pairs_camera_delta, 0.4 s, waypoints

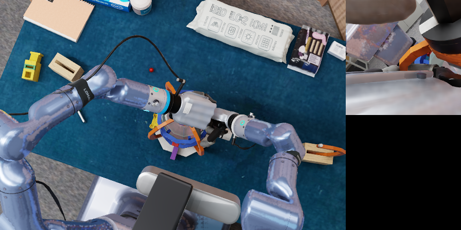R 78 75 1144, -65 72 25, -36 -58 73, 12, tips -22 90 130, -27 120 130, -29 84 76, -47 87 73, -63 88 64. L 40 -11 1067, -19 8 98, 91 39 14, 41, tips 33 78 135, 38 138 133, 36 85 76, 53 87 71, 71 91 66. Camera 1363, 0 -17 -99

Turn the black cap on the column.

R: position x=+2 y=+0 z=+2 rotation rx=+0.0 ry=+0.4 rz=+0.0 grip=-12 thumb thumb_x=+0 thumb_y=-1 thumb_z=+0 index index_x=+0 index_y=+0 index_z=+0 | L: position x=-8 y=-1 z=+24 rotation rx=+0.0 ry=-1.0 rz=-4.1 grip=+7 thumb thumb_x=+0 thumb_y=+0 thumb_z=+0 index index_x=+0 index_y=+0 index_z=+0
